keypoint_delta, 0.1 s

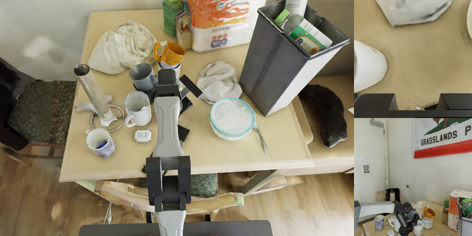R -17 760 412, 25 90 34, 65 10 -75, 15. Camera 788, 0 88 48, 100 0 0

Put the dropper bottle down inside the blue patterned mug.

R479410466493477537478479565
